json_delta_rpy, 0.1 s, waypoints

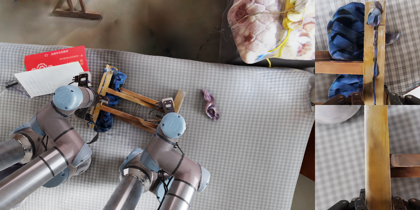R 231 -190 40, -7 2 -100, 22 98 0, 37. L 303 135 58, 4 -1 -100, 21 98 0, 35. Camera 324 -178 995, -2 6 -100, 13 -99 -6

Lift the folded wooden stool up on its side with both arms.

{"right": {"position": {"x": 1.6, "y": -0.5, "z": 12.8}, "rotation": {"roll": 0.0, "pitch": 0.0, "yaw": 0.2}, "grip": 0.16}, "left": {"position": {"x": 1.6, "y": 0.3, "z": 12.4}, "rotation": {"roll": 0.4, "pitch": 0.1, "yaw": 0.0}, "grip": 0.15}}
